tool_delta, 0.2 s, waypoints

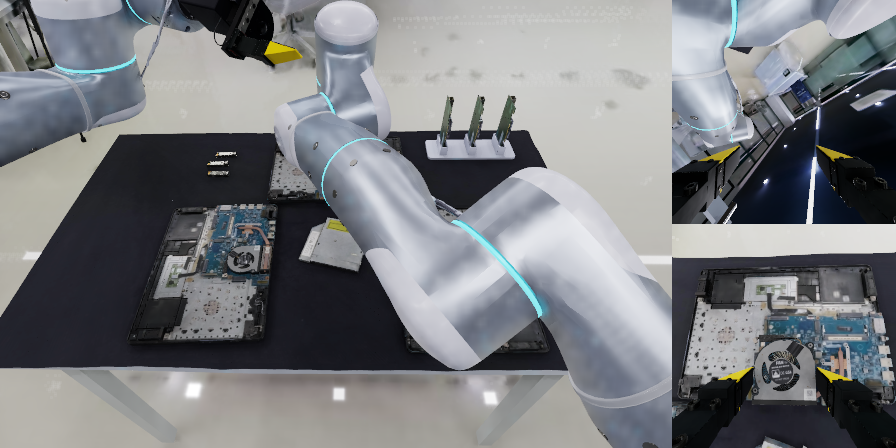R -7 606 724, -5 98 21, 100 5 0, 70. L -44 184 500, 86 0 -51, 41 -59 69, 84. Camera 679, -2 74 67, 100 3 0

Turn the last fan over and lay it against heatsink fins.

R503498509495497499460 L500500500500500500501
